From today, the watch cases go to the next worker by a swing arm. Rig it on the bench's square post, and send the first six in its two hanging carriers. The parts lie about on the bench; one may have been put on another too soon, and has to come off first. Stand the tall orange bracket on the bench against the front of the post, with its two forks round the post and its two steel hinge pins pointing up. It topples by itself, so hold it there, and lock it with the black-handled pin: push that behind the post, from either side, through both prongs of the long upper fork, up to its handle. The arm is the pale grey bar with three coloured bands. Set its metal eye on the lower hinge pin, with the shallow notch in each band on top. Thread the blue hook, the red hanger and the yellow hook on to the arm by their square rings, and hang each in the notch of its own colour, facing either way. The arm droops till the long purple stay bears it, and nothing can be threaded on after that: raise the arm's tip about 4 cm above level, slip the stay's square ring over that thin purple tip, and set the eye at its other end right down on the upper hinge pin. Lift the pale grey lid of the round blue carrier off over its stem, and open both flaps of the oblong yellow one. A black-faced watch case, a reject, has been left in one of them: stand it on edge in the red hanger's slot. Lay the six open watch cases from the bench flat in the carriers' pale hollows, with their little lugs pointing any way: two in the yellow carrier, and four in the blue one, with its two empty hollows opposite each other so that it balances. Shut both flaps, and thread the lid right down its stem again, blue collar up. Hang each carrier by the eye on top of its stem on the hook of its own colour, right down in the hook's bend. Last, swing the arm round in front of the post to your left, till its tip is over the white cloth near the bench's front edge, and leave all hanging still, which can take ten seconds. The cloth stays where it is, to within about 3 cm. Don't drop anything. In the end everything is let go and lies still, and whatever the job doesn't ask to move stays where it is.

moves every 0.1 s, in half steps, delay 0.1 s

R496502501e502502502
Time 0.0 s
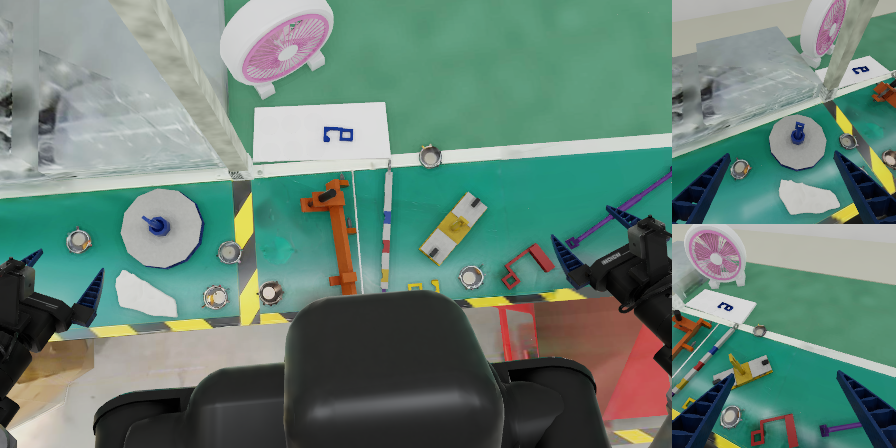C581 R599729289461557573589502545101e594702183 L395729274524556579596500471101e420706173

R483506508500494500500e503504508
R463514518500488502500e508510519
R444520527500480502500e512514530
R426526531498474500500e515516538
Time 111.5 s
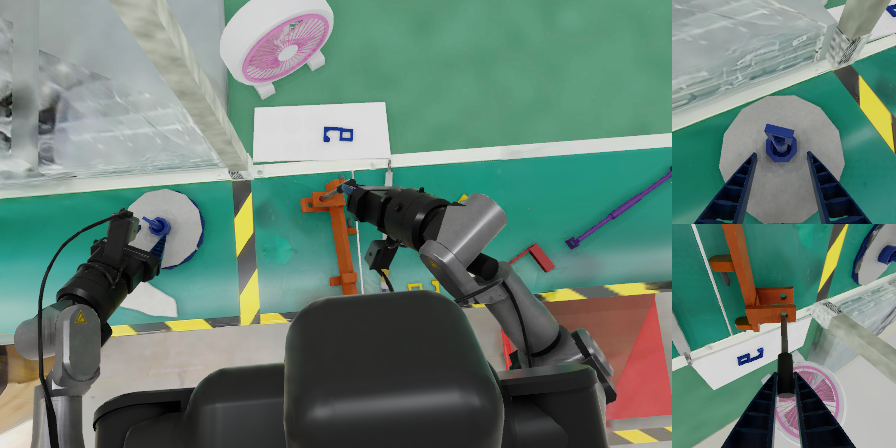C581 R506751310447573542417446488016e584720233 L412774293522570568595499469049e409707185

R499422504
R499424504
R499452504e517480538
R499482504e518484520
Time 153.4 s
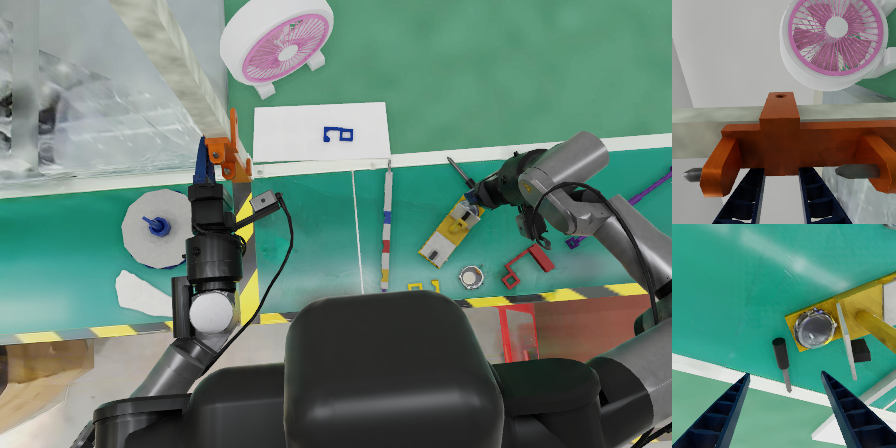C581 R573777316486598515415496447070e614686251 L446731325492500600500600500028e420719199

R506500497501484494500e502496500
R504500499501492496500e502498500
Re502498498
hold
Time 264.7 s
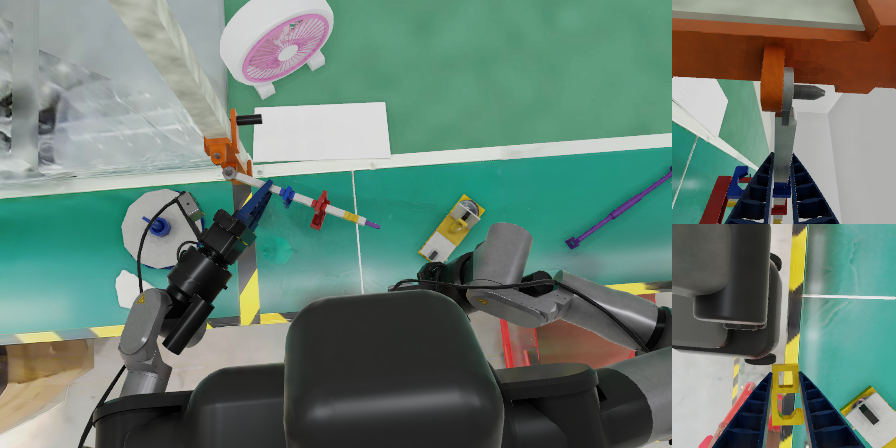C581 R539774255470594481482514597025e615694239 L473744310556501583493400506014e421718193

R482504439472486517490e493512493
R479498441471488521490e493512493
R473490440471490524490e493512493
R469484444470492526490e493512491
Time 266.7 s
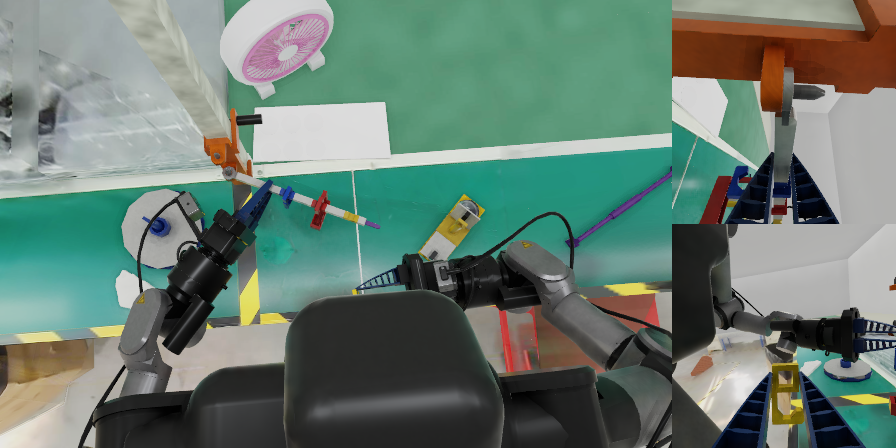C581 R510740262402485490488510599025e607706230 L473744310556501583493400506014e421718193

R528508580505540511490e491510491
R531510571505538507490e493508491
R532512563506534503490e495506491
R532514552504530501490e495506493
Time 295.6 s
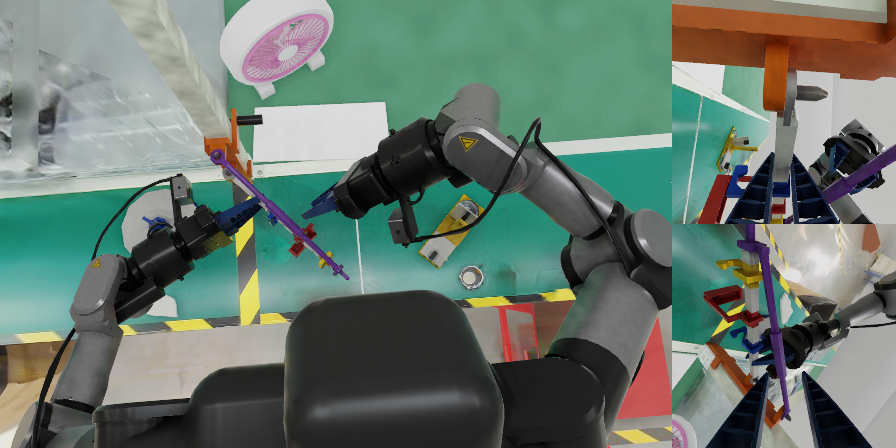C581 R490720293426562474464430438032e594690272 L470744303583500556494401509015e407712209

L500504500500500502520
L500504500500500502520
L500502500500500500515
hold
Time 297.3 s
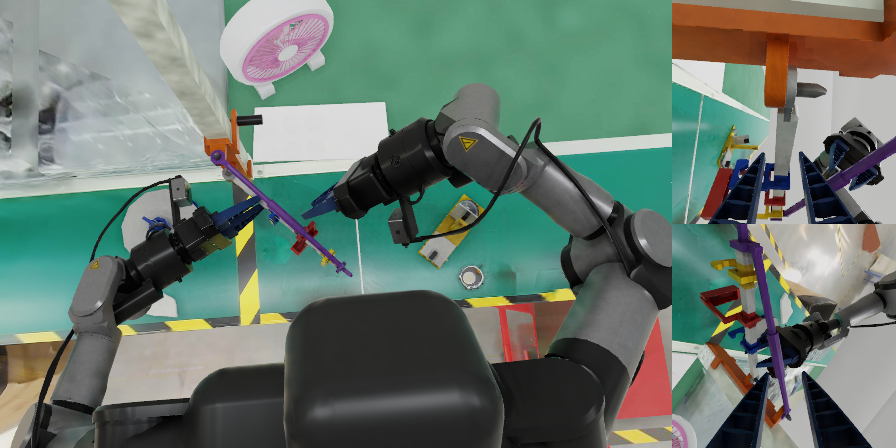C581 R490720293426562474464430438032e594690272 L468744301583500555494401509033e406712208

L464504481e490488483
L489502495
L496502499
hold
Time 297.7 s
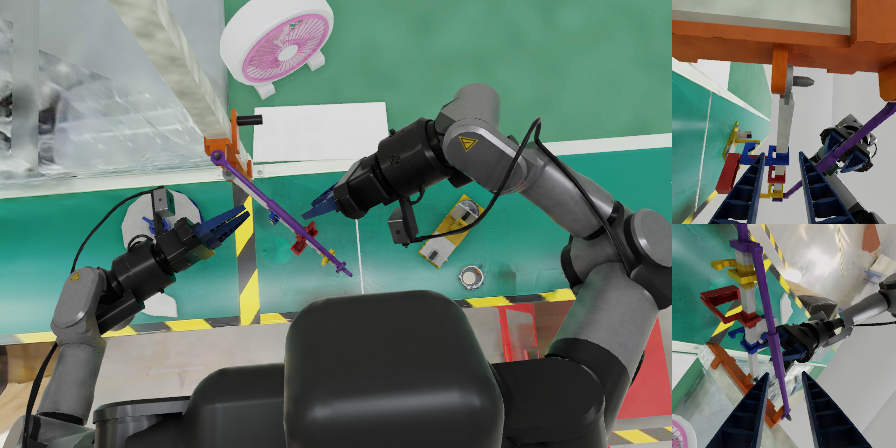C581 R490720293426562474464430438032e594690272 L462744297583501556495401509033e404710205

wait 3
R508504503498502498500e502498498
R526518515487514490500e513496494
R552538533474530483500e524492487
R579554546465544475500e533488482
R601564549456552468500e539484477
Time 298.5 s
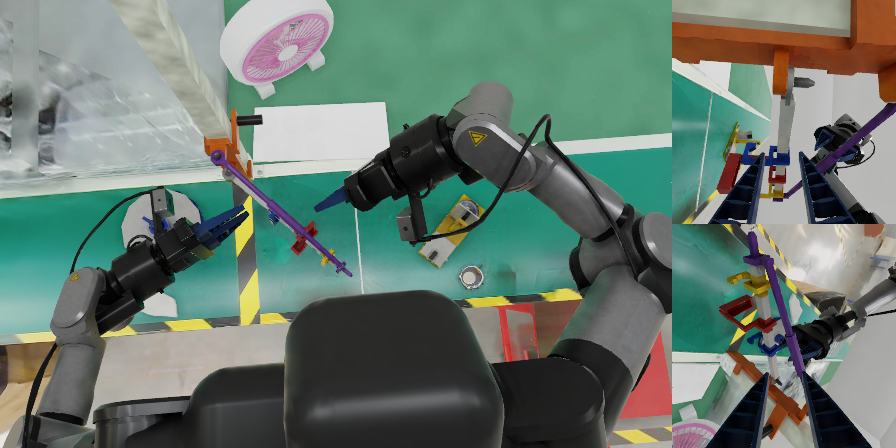C581 R499726298428566477446427458032e598688270 L461744298583501556495401509033e404710205

R617568547452558468500e541480475
R625566544454562468500e544476471
R631562535454562468500e542476471
R626552526457560470500e536476472
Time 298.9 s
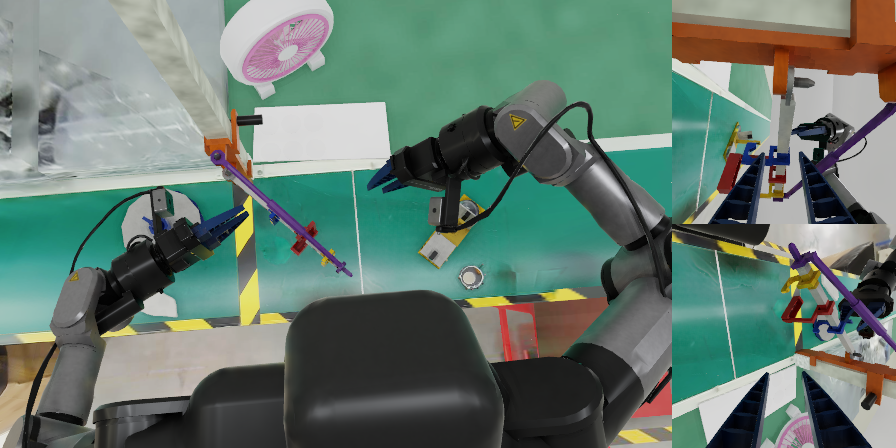C581 R521737306435574482424435506032e605684265 L461744297583501556495401509033e404710205

R613542518465552475500e531478476
R588530509474540481500e523482481
R554518505485524488500e514490488
R522508501495508495500e505496495
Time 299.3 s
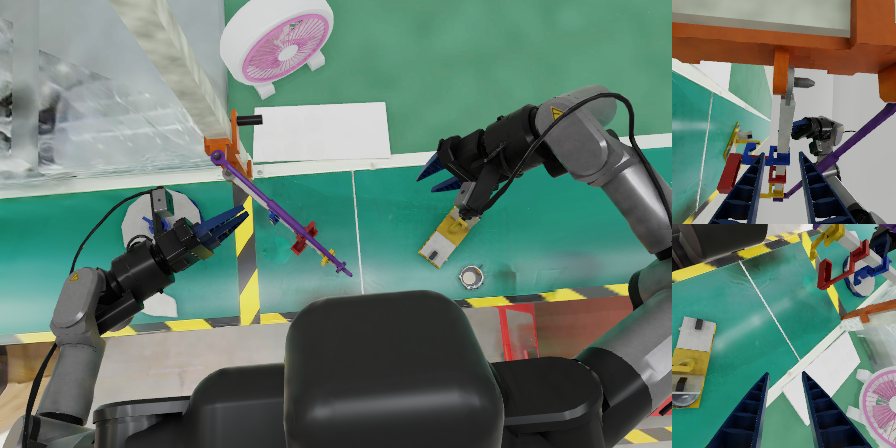C581 R541745309442580485424453544032e611680261 L461744297583501556495401509033e404710205

R506504501
hold
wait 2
R511514505494510497500e500502498
R541550509481530488500e501508496
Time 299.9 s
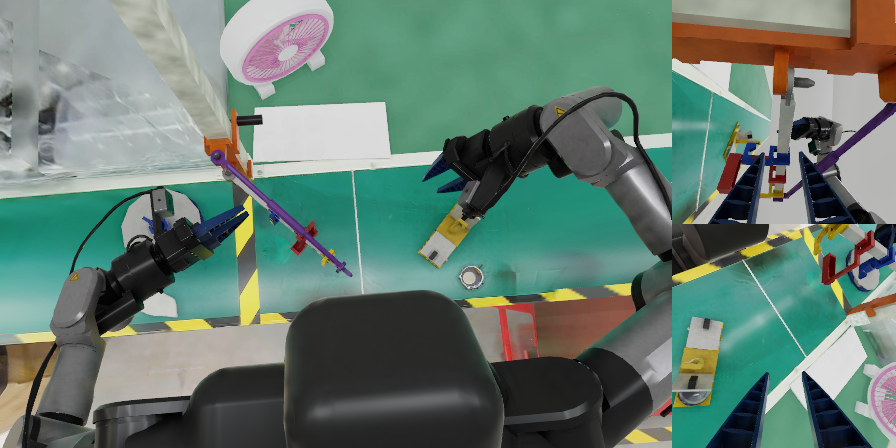C581 R543746309443581485424455548032e611680261 L461744297583501556495401509033e404710205

R580592508469554476500e499516492
R607620496460568469500e500522488
R617622483460568467500e498522488
R606604475468558470500e497520490
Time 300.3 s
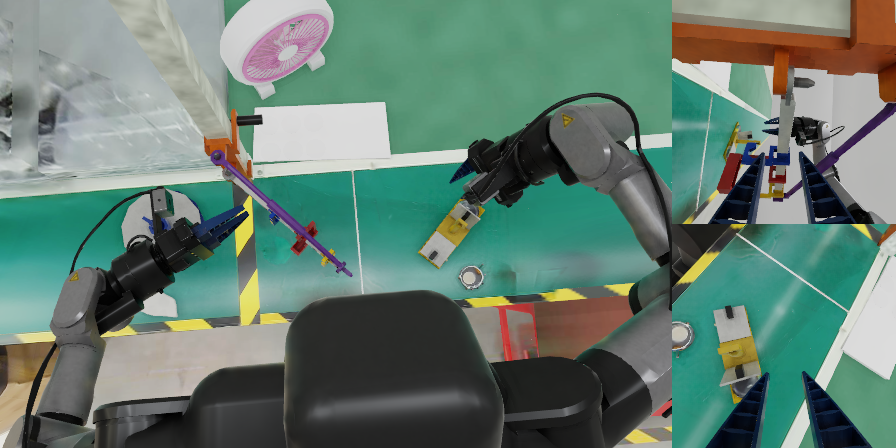C581 R560764310453587487446483582032e611682259 L461744297583501556495401509033e404710205

R569566479478538479500e499514492
R528528487491514491500e498506498
R502506496
hold
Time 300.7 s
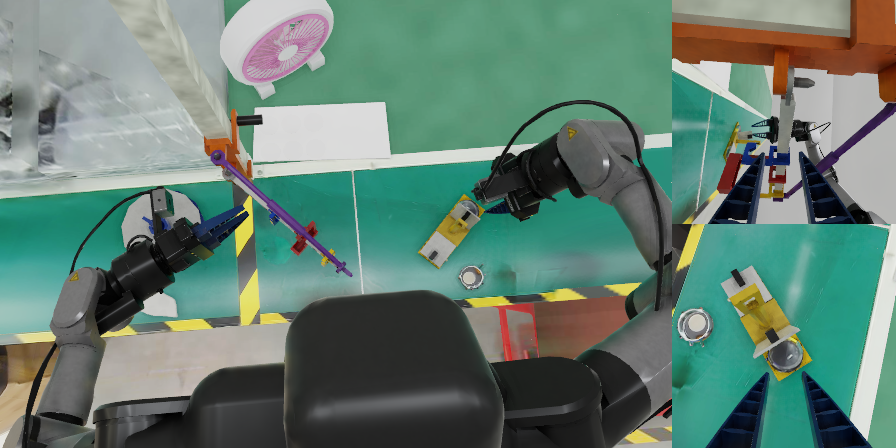C581 R572775307461591485464500593032e611685258 L461744297583501556495401509033e404710205

hold
hold
R494512499500500500524
R490524497500500500524
R487528494500500502513
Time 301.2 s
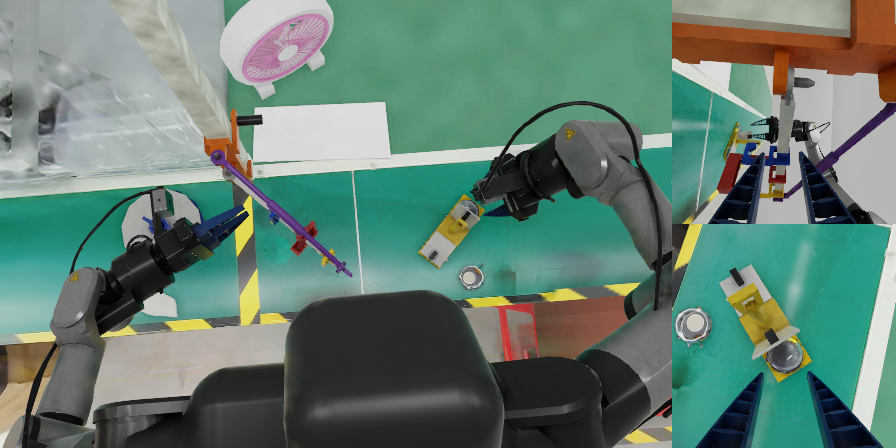C581 R572777307461591485464500593049e610685258 L461744297583501556495401509033e404710205

R489528495
R493520495
R491520495
R491524495
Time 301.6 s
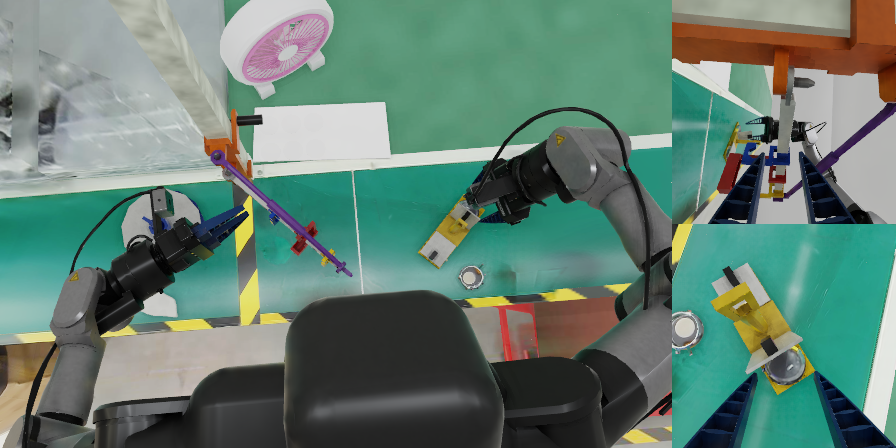C581 R570781306460591485464499593056e609688259 L461744297583501556495401509033e404710205

R487528494
R489528495
R491518495
R496508498500500500460
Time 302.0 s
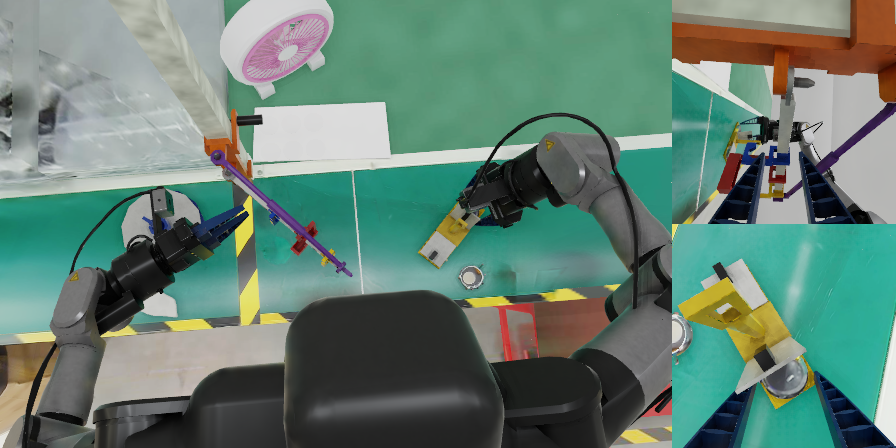C581 R568786305460591485464499593056e607691259 L461744297583501556495401509033e404710205

R498504500500502500460
R498502498500500500460
R498502498500500500460e501494504
R498502498500500500460
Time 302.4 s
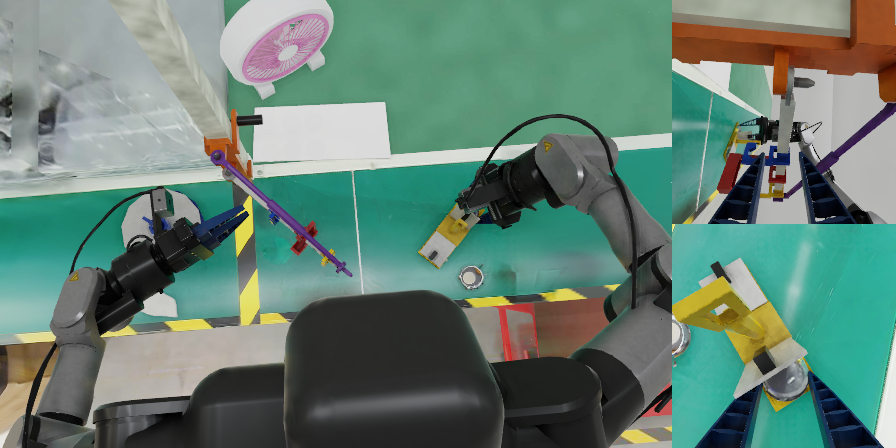C581 R567787305460591486465499594043e607690259 L461744297583501556495401509033e404710205

R500454498
R500406498
R503380504
R501380504
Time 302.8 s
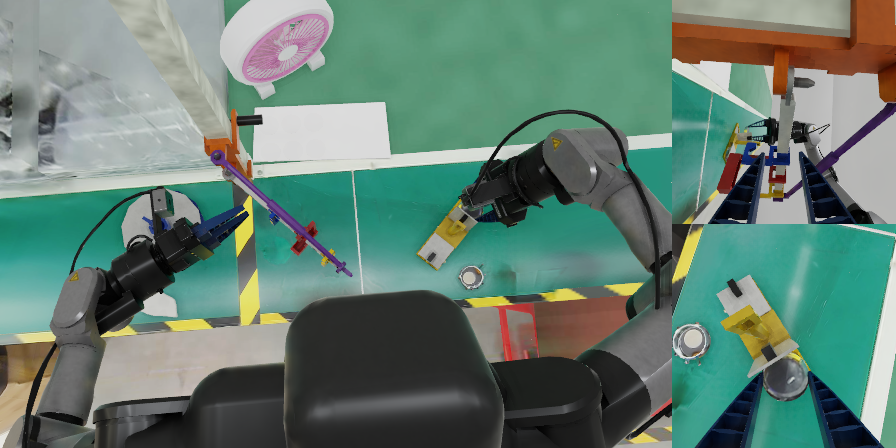C581 R567775304460591485465500594043e612683258 L461744297583501556495401509033e404710205

R501380504
R501382504
R499430506
R499478504e503478504
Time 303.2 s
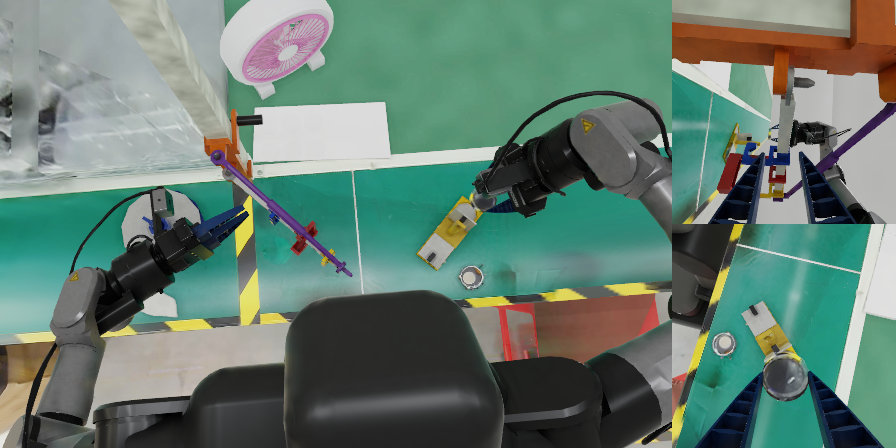C581 R567752305460591485465500594043e617671256 L461744297583501556495401509033e404710205

R500498498e499488504
hold
hold
hold
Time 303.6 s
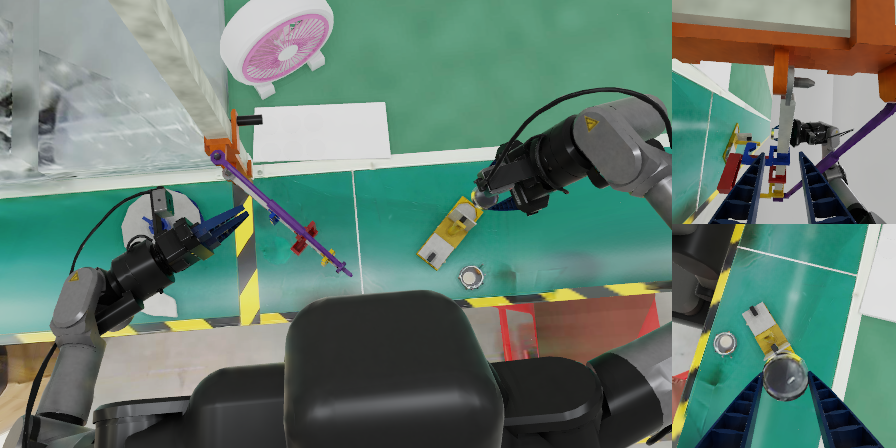C581 R567751305460591485465500594043e617669257 L461744297583501556495401509033e404710205

hold
R482500502499500504490e495508505
R436500500497502512490e486526512
R369496497493504525490e473550523
R314486488489504539490e458570529
R279466478484504546490e444584531
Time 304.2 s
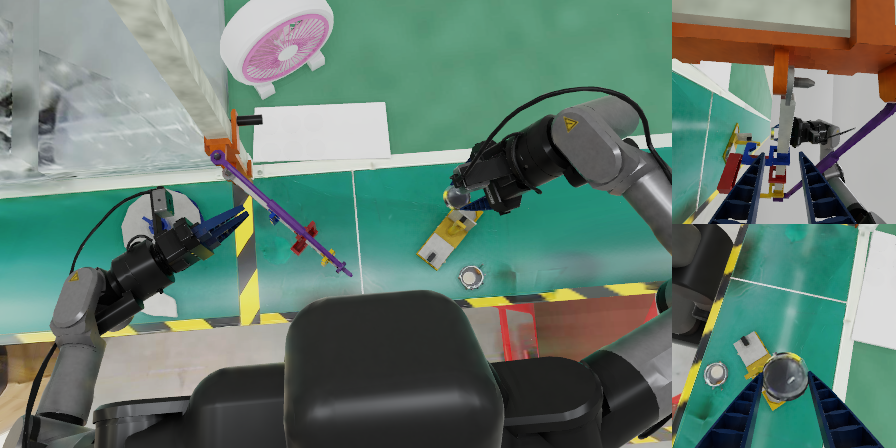C581 R550750304449585483468499595043e613676259 L461744297583501556495401509033e404710205

R265442464479504552490e432590528
R266414452477504554490e423588522
R287396445473504553490e417582516
R316384444472502549490e416572509
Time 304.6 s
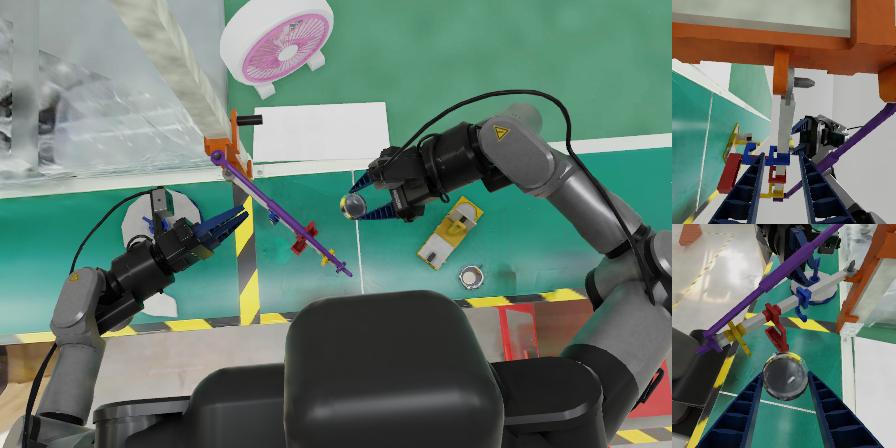C581 R503737297423558475472504596043e600692265 L461744297583501556495401509033e404710205

R355390449475500541490e423558506
R396406461480498532490e437542502
R441440476487500521490e462526499
R477474491495500509490e484510498
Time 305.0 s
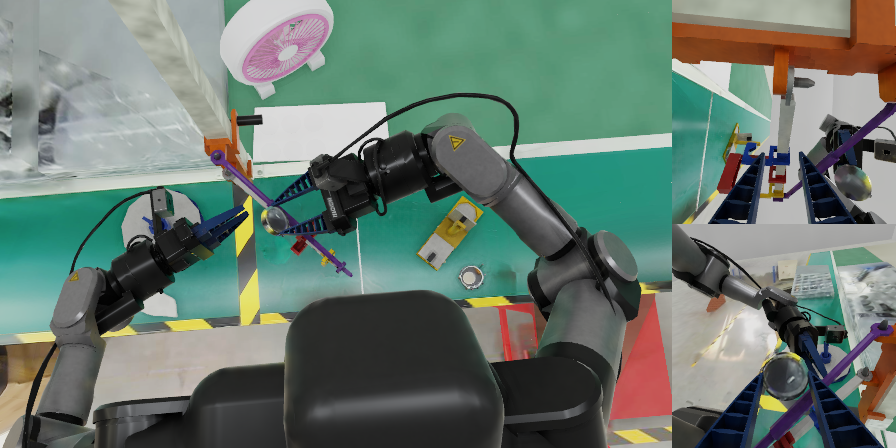C581 R477717288411531468470512595043e586703266 L461744297583501556495401509033e404710205

R494494497
hold
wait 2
L500492500507502505500e496498501
L500472502522508515500e487488506
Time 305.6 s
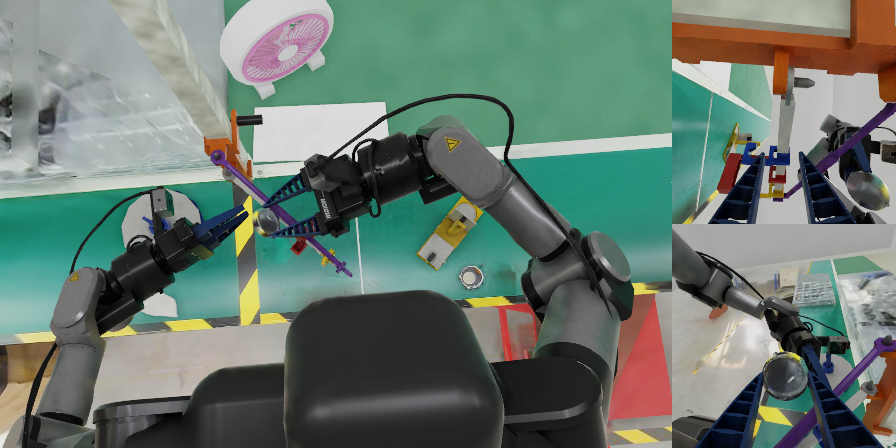C581 R475715287410529467470513594043e585704266 L461744297583501556496400508033e404709205

L500444502543516528500e474478515
L502422502562524538500e463466522
L506410497577530546500e458456529
L509408489584536551500e456450531
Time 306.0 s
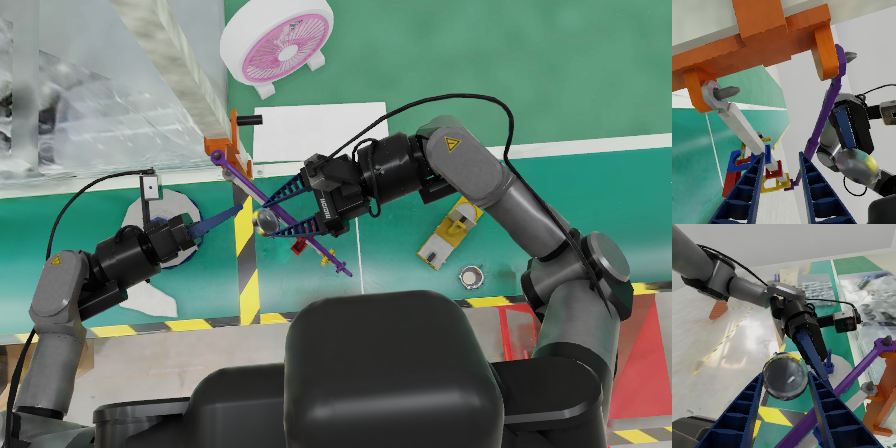C581 R475715287410528467470513594043e585704266 L462733297589503545517406472033e398704208

L512412481586540553500e458444529
L513420477586540549500e460442527
L512434471579540544500e467444524
L510452471566536539500e473450519
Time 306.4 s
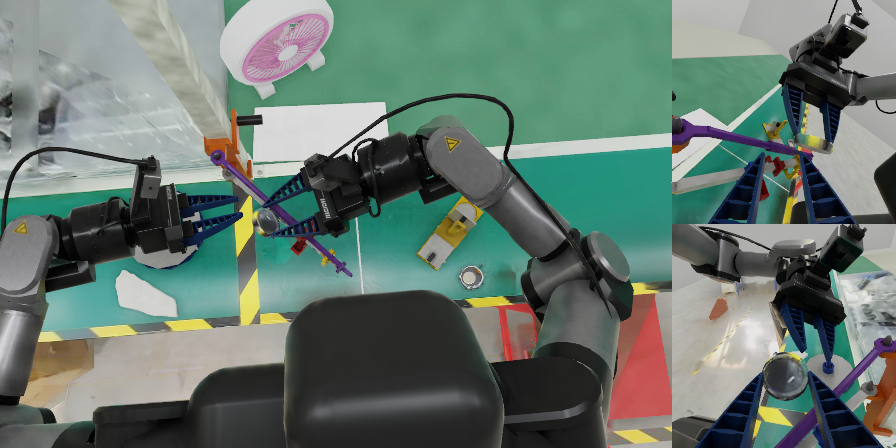C581 R475715287410528467470513594043e585704266 L464716293596516523528451417033e390693214

L507466479551528529500e480460516
L506480487530518516500e489476511
L503492494511508507500e495492505
hold
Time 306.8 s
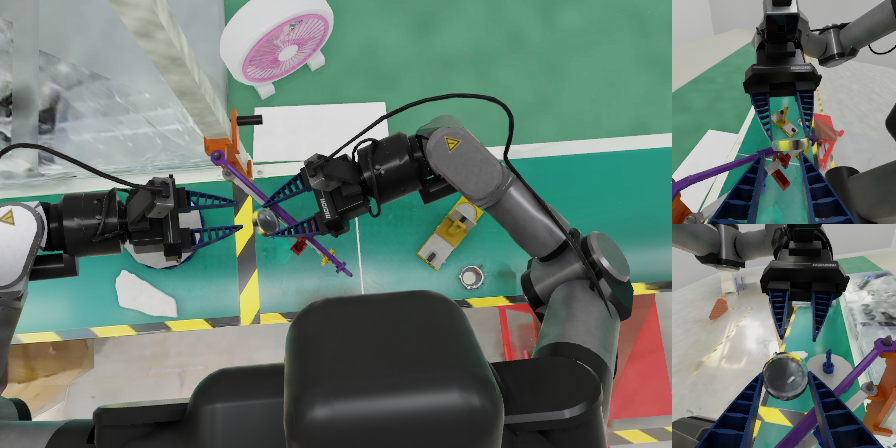C581 R475715287410528467470513594043e585704266 L465710289595528514519484403033e387686216

hold
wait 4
L502498498506504503500e500500502
L507496493523512511500e497494506
L513492490542524521500e494486513
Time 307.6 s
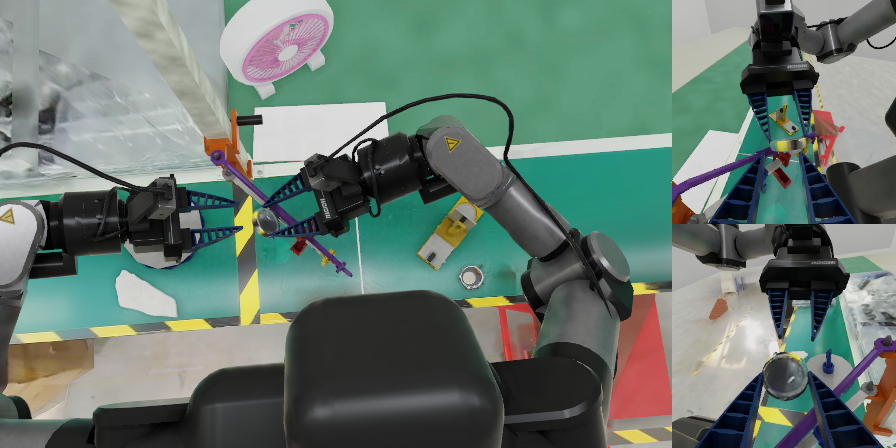C581 R475715287410528467470513594043e585704266 L466710288595530512516489402033e386686217

L514492486559534530500e493480521
L514490486572542535500e493474523
L510492487578548540500e493470525
L503492492581552543500e492468527
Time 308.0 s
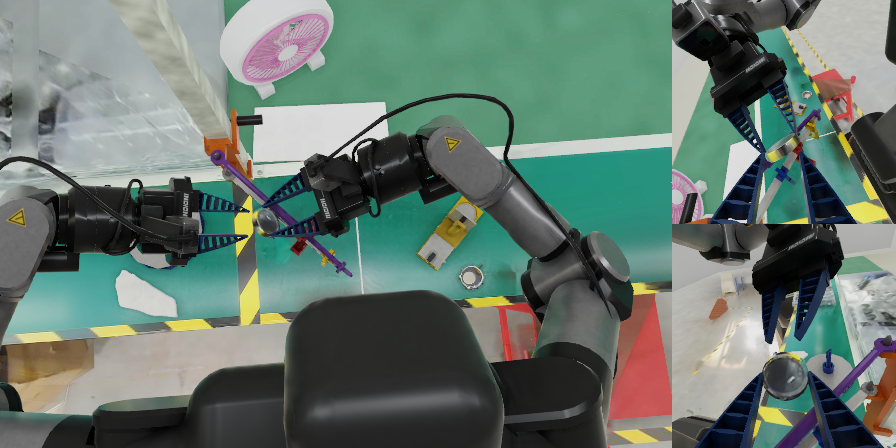C581 R475715287410528467470513594043e585704266 L468709285588547505487535407033e385682221

L498492500579552542500e493466525
L496490503572550539500e495468524
L493488505560542536500e495472520
L493490507545532528500e496478514
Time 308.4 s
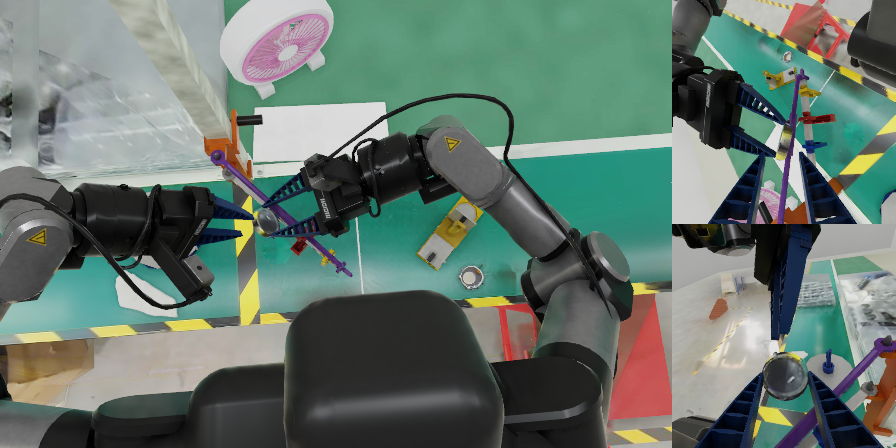C581 R475715287410528467470513594043e585704266 L468708285572569508443565450033e384676225

L495494505528520516500e499486508
L498498502511508505500e500494502
hold
hold
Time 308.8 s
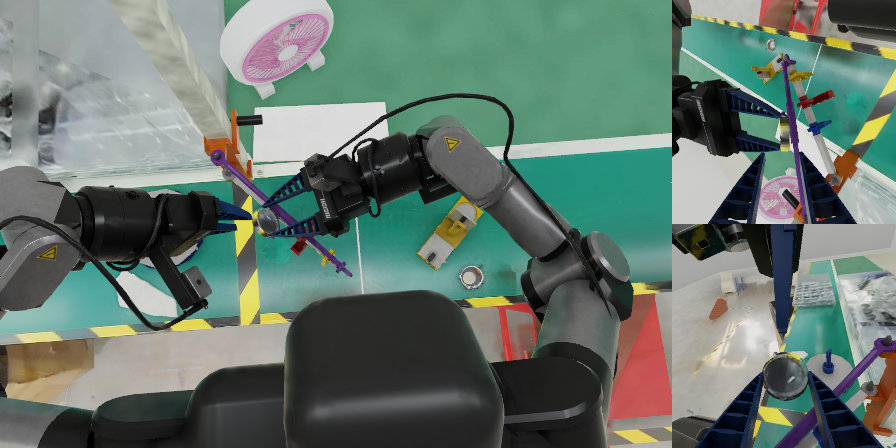C581 R475715287410528467470513594043e585704266 L467706286566574512432566469033e383673227

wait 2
L506506501
L510510501
L512512500e498484504
L512512502e498480504
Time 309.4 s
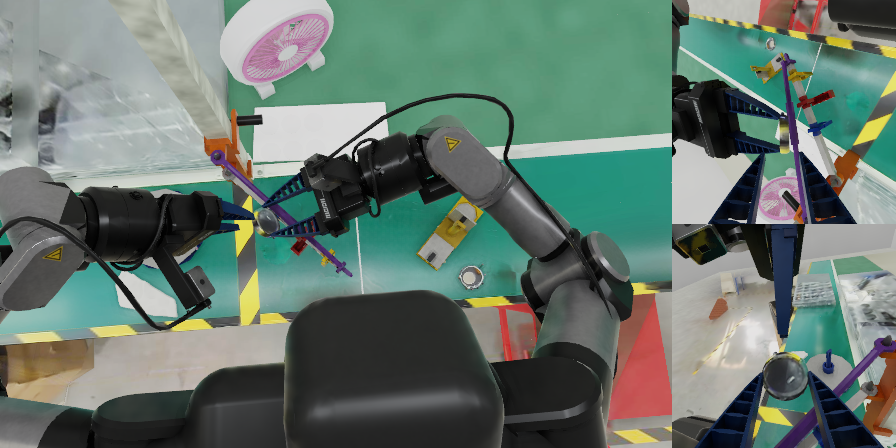C581 R475715287410528467470513594043e585704266 L468708286566574512432566469033e384673227

L508512499
L508510499
L508510501
L508508501
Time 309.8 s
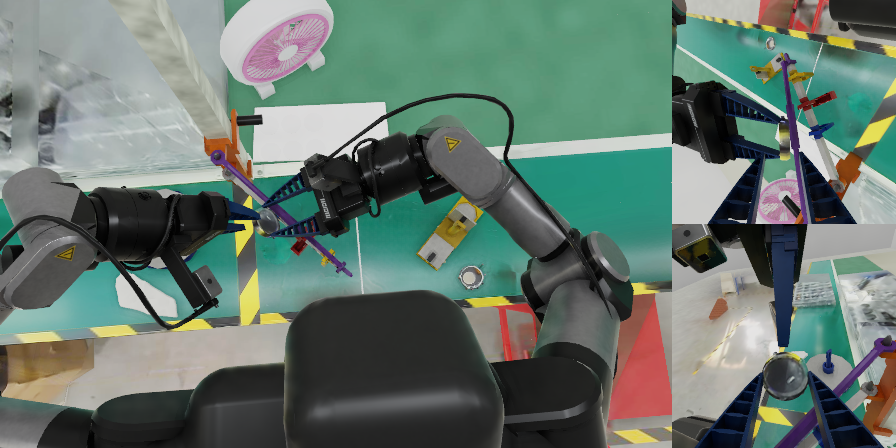C581 R475715287410528467470513594043e585704266 L470710286566574512431566469033e383671228

L508508501
L506506499e499492504
L506506499e499492504
L504506499
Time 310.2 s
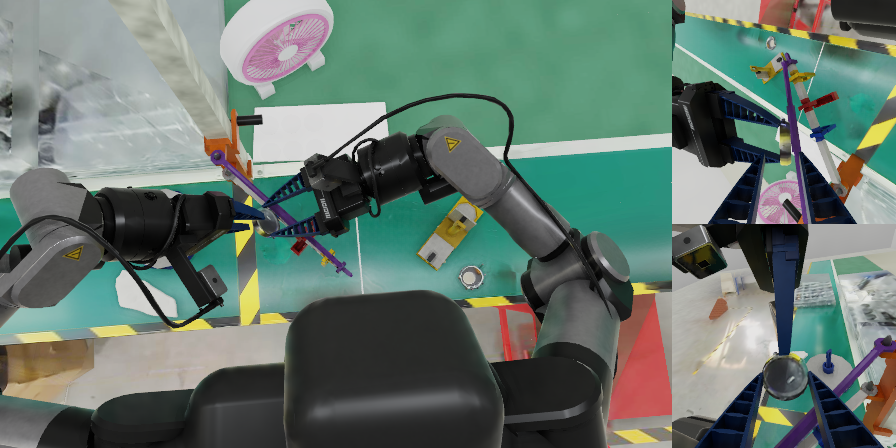C581 R475715287410528467470513594043e585704266 L471711287566574512432566469033e383671228

L506506501
L506506501
L506506499
L506506499
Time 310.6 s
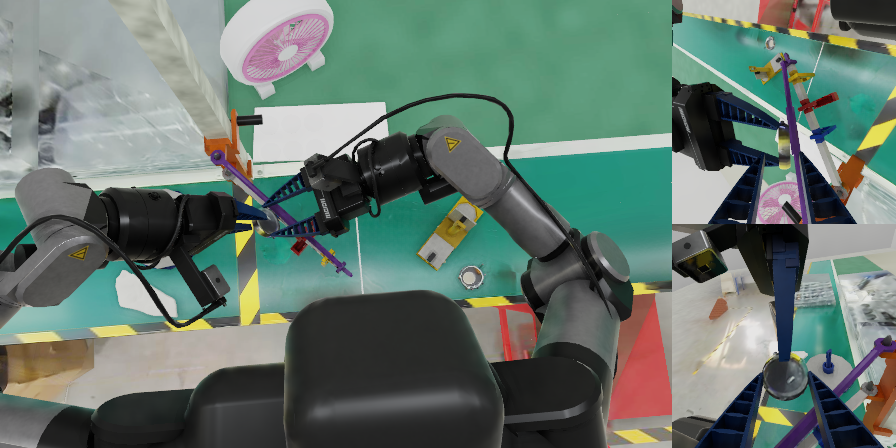C581 R475715287410528467470513594043e585704266 L472712287566574512431566469033e384672229

L506506501
L506506501
L506506501
L506506501
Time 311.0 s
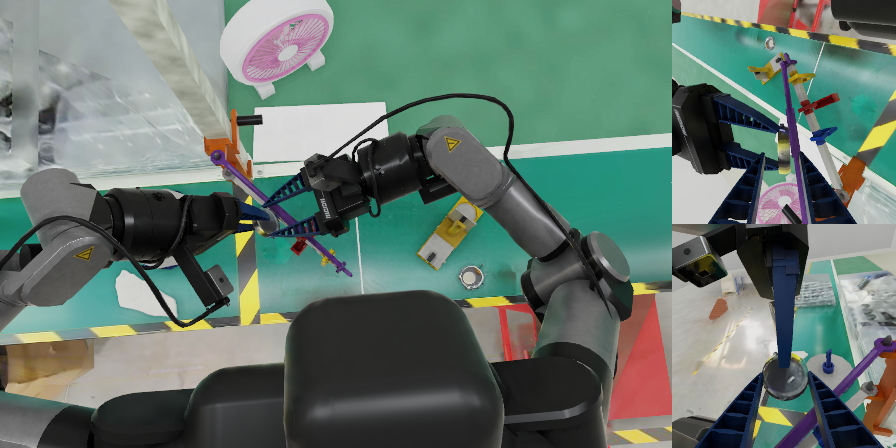C581 R475715287410528467470513594043e585704266 L473713287566574512431566469033e384672229

L504502499498500500467
L502500498498500500467
L500502498500500500481
L504498501500500498490
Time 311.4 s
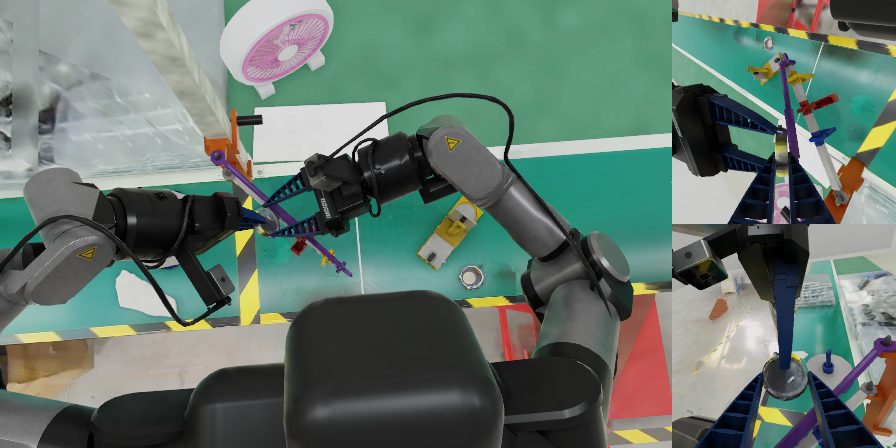C581 R475715287410528467470513594043e585704266 L473714287566575511431565469011e384673230

L504498501500500500490
L504498501500500500490
hold
hold
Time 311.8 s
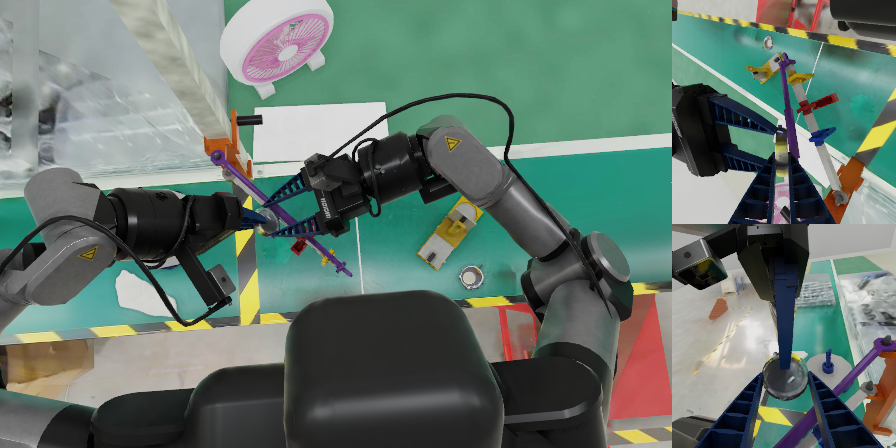C581 R475715287410529467470513594043e585704266 L473714287565575512431565469011e384673230

hold
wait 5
R500500500500500500519
R500500500500500500519
R500500500500500500516
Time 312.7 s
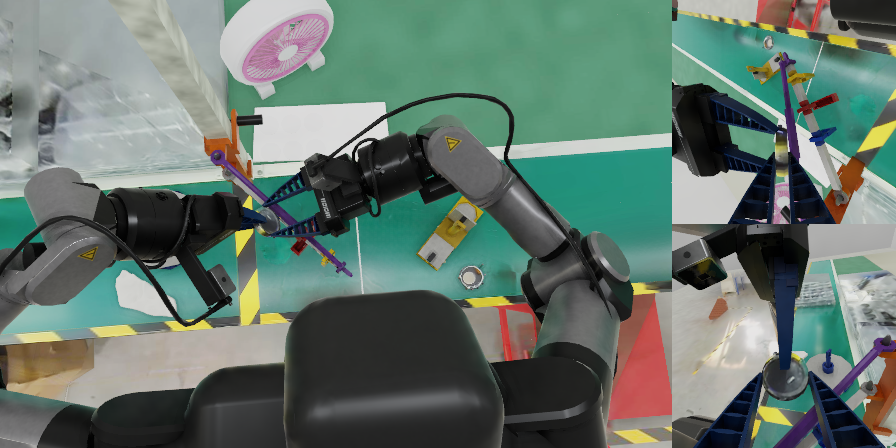C581 R475715287410529467470513594052e585704266 L473714287566575512431566469011e384673230

hold
hold
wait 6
R521494509e512494500
R560482522e533482498
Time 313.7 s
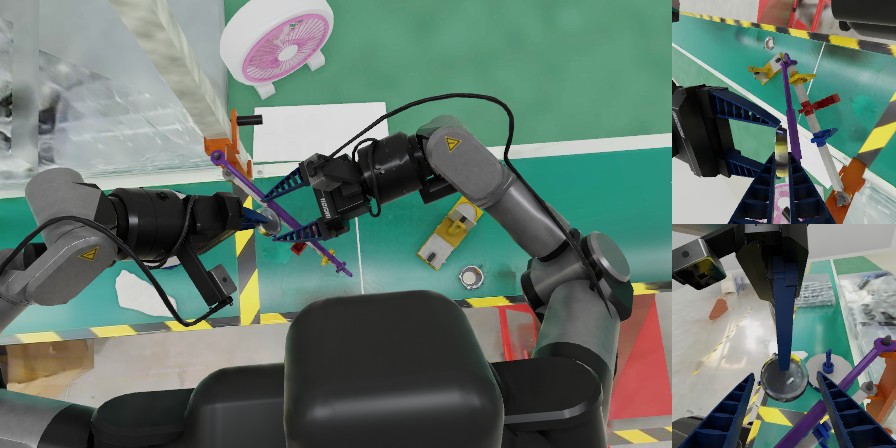C581 R475714287410528467469513594061e585704266 L473714287566574512431566469011e384673230

R571480529e537480497
R540490519e521488497
R511498505
hold
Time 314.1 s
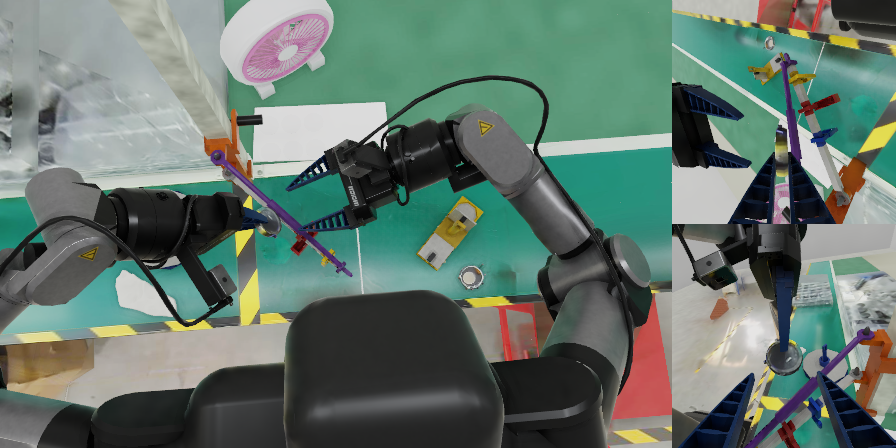C581 R485711291410528467470513594061e590701265 L473714287566574512431566469011e384673230

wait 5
L503504494497500496490e501508496
L514512482488500486490e503524488
L530522470475496473490e507546477
L542528459465490457490e513566461
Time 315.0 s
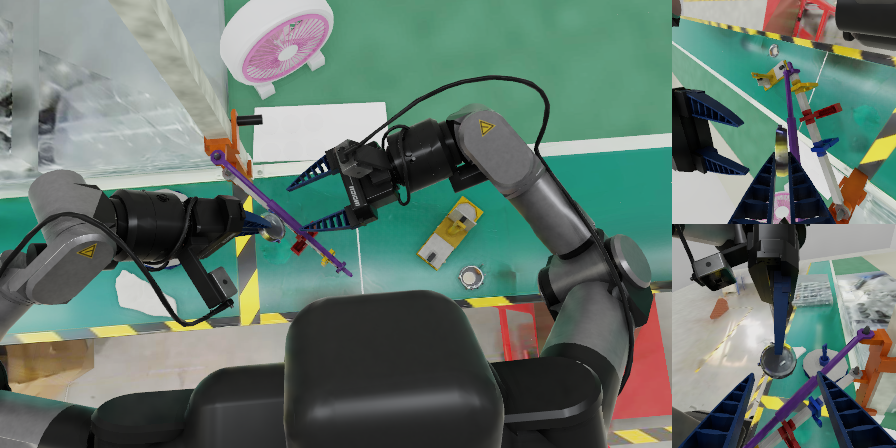C581 R485711291410528467470513594061e590701265 L476715284571570507436568464011e385677228

L546530453458484446490e520580440
L544528457453476440490e530586423
L537524466450466435490e542586405
L523524479448458435490e553578388
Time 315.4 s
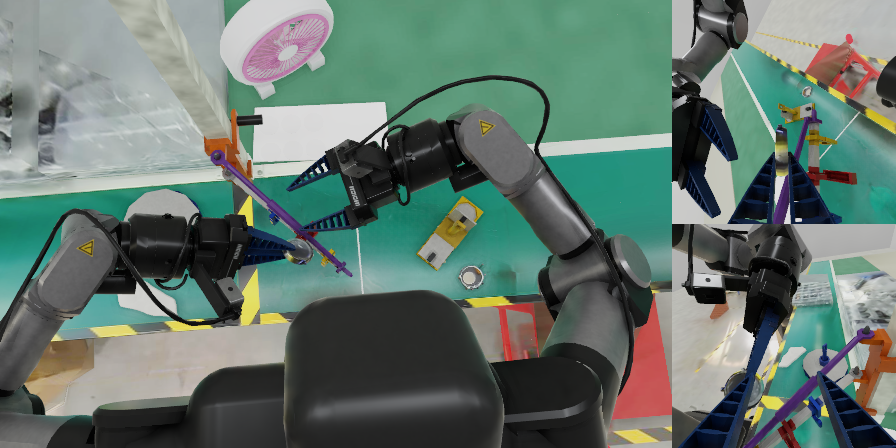C581 R485711291410529467470513594061e590701265 L486720275595532503479571433011e392694212

L503530490448448435490e564564377
L484542498449440441490e575546370
L468556498450438449490e581528373
L456564496455438458490e583512386
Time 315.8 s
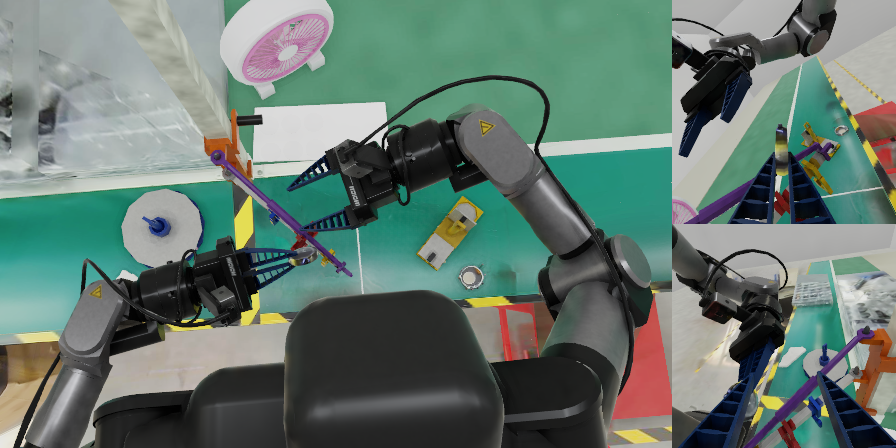C581 R485711291410528467470513594061e590701265 L484727275592496538536540416011e405704189

L449568489460442467490e579498399
L452566484465450473490e569490420
L462554481472462482490e554488442
L478534485483478492490e533490466
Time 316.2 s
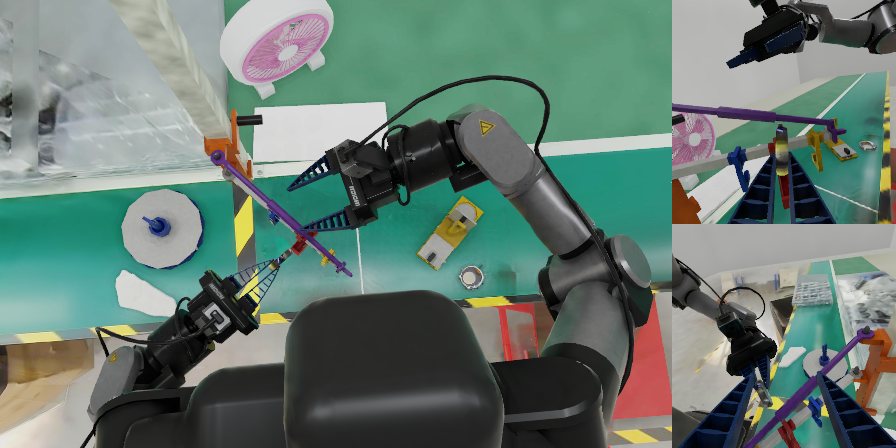C581 R485711291410528467470513594061e590701265 L475738273574492567568512427011e418705173

L491514493494492497490e512496487
L496504499
hold
hold
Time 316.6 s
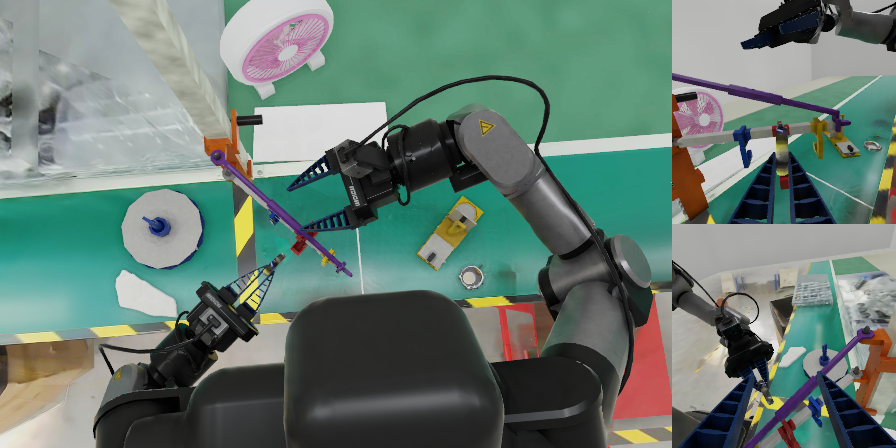C581 R485711291410528467470513594061e590701265 L473741272569494572572506431011e422704170

hold
L505528509494496501490e509510505
L520580521482488500490e528530516
L527592522478488497490e534534518
L519546510488496498490e519518510
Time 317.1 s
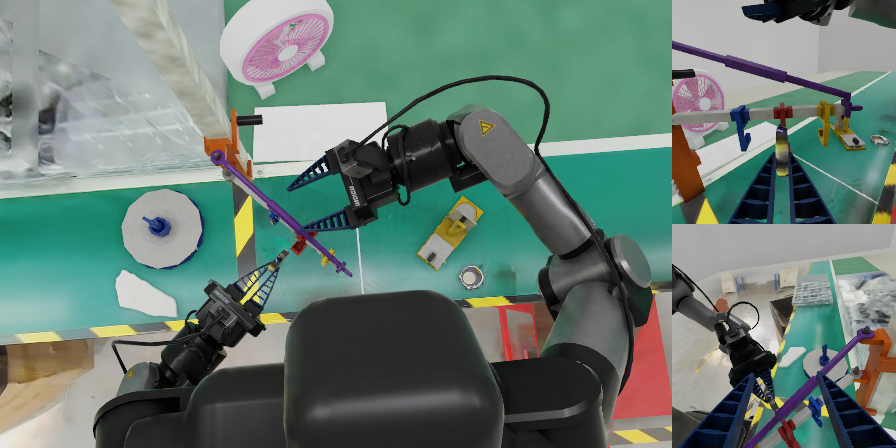C581 R485711291410528467470513594061e590701265 L475751275565499576576501435011e424707171

L504510502
hold
hold
hold
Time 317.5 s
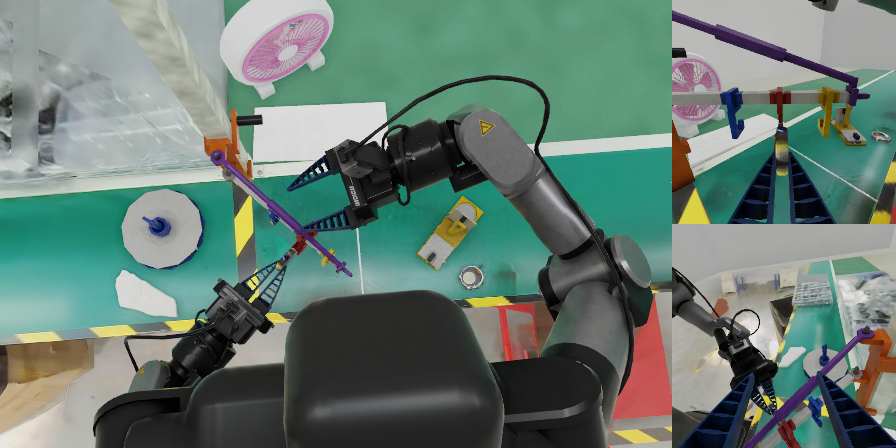C581 R485711291410528467470513594061e590701265 L477755275564501576576498436011e426709172

L505500509
L512500516
L518498520
L516500518
L514500516500498500490
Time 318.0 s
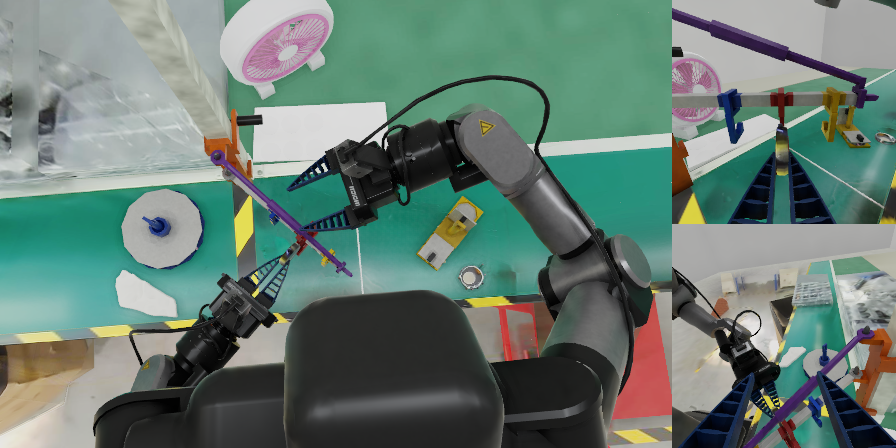C581 R485711291410528467470513594061e590701265 L479755278564502577577499436011e427710174

L512500514
L513498512
L509498509
L509502507
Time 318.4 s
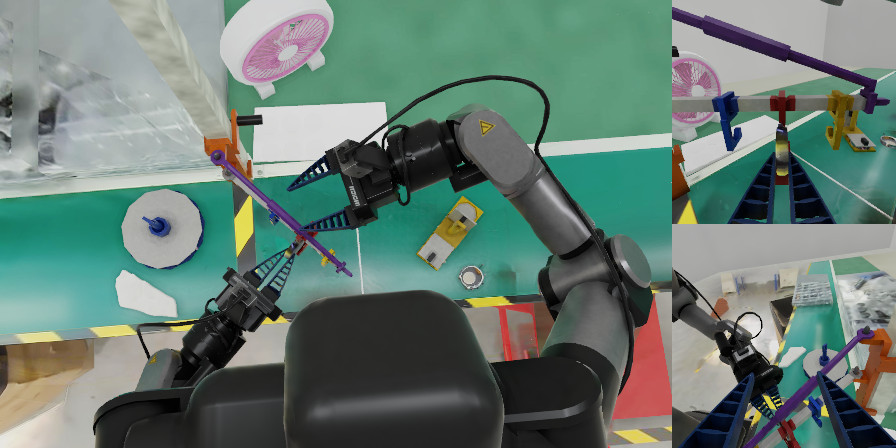C581 R485711291410528467470513594061e590701265 L481755281563502577577499437011e428712175

L507506507
L507508505
L507508505
L505506505
